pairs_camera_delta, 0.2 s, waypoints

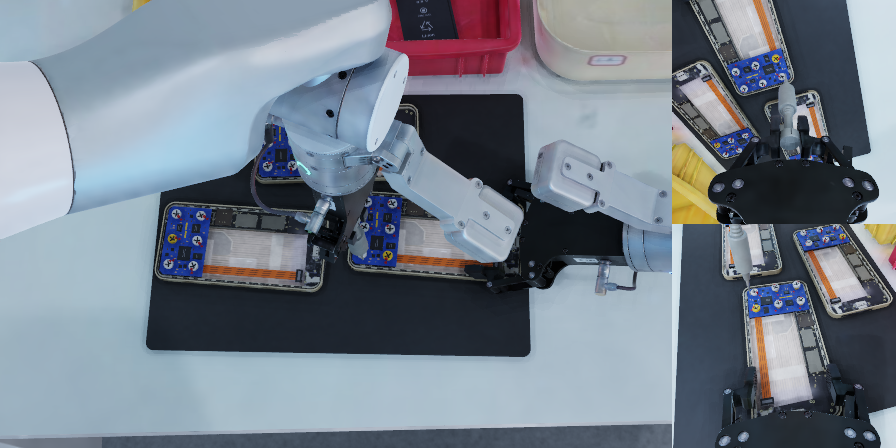R 141 11 870, -77 0 64, 23 -93 28, 63. L 12 -2 791, 8 32 94, -40 88 -26, 15. Camera 861, -8 -32 -94

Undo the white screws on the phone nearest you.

R: position x=+0 y=+1 z=+4 rotation rx=-0.2 ry=+0.5 rz=+0.2 grip=-1 | L: position x=+0 y=-1 z=+0 rotation rx=-1.3 ry=-4.2 rz=-13.9 grip=-15
